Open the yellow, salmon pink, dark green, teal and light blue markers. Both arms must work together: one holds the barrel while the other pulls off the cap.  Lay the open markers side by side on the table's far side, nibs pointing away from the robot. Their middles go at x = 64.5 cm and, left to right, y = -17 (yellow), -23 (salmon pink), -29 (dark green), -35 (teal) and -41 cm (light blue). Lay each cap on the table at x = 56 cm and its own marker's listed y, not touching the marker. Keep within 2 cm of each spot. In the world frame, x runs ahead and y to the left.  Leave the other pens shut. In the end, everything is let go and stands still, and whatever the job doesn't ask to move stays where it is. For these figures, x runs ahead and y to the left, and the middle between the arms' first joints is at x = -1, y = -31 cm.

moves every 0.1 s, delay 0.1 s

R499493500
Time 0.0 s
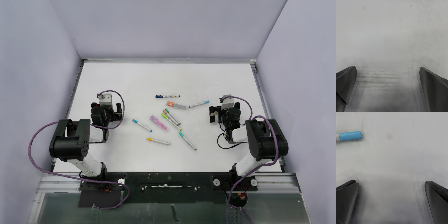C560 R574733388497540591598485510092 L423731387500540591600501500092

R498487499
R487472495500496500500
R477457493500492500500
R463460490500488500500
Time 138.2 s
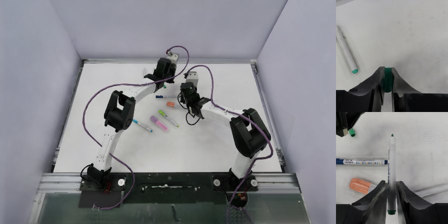C560 R523713403495551586600503504011 L508719436540553575590493456011

R507514496500503494490 L504515496500507505490
R506512496500503496490 L505514496500506503490
R506511495500503496490 L504513497500505501490
R506512494499503496490 L504514498500504500490
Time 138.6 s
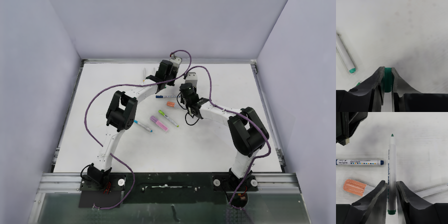C560 R524715403497551586600501503011 L509723435540556573588499452011

R506514493498503496490 L504515497500504500490
R506514492498503496490 L504513497500504499490
R506513492498502496490 L504512497501504499490
R506512492499503496490 L505510498501504499490
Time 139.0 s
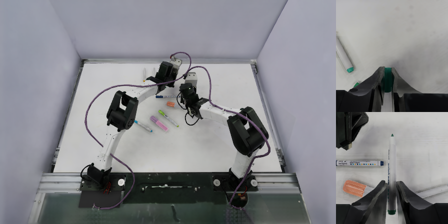C560 R524715404497550586600500503011 L509727435540557572588500452011

R506512492499503496490 L505511499502503499490
R507512492498503496490 L505510499501503499490
R507513492498502496490 L504508498501503499490
R507513492498502496490 L504506498501503499490
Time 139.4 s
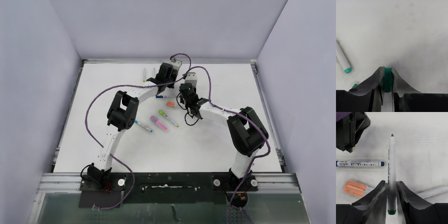C560 R524715404497550587600500503011 L509729435540557572587500452011

R507513492498502496490 L504504498501503499490
R507513492498503496490 L504503498501503499490
R507513492498503497490 L504503498501503499490
R506511493498502497490 L504503498501503499490
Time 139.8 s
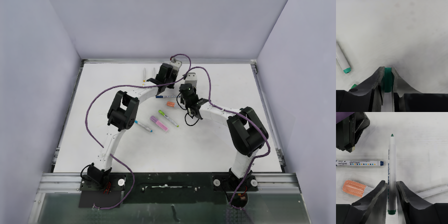C560 R524716403498550587600500503011 L509729435540557572587500452011

R505509494498502498490 L504503498501503499490
R505508495498502498490 L504503498501503499490
R505508495498502498490 L504504498501503499490
R505508495498502498490 L504503498501503499490
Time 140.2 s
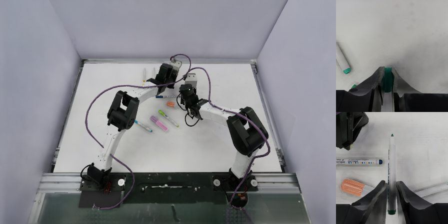C560 R524716403498550586600499503011 L509730435540556572587500451011

R505508495498502498490 L503501498
R505508495498502498490 L503500499
R505508495499502498490 L503500499
R504507495 L503499499
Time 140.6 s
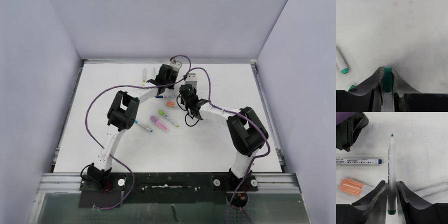C560 R525717403499551586600499502011 L509731435541556572587500450011

R502504497 L503499499
L503499499
L503499499
L502499499
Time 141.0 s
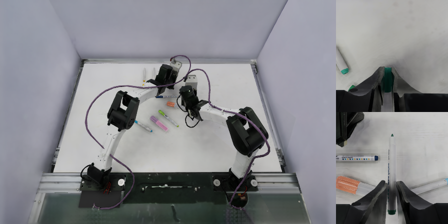C560 R526718402500551586600497501011 L509730435541556572587500450011

L502499499
hold
hold
hold
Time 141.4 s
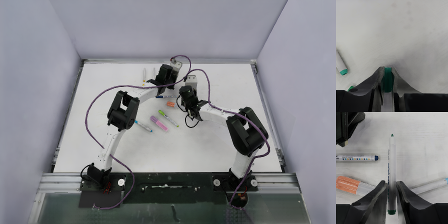C560 R526718402501551586600497501011 L510730435542555572586499449011

hold
L501502500
L501503502
L502508504
L503513505
L503514505
L503510505
L503503505
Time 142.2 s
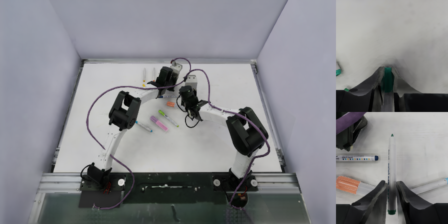C560 R526718402501551586600497501011 L510735435542556571586499449011

L502506504
L501507503
L501508502
L500508501498500501529
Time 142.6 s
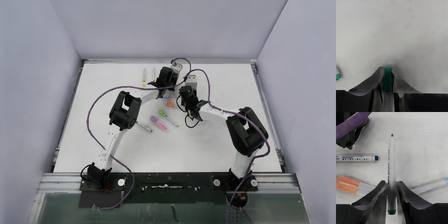C560 R526718402501551586600497501011 L511735436543554572586499449011

L500508500498500501529
L499508499498500501527
L499508499497500501500
L499508499497500501500
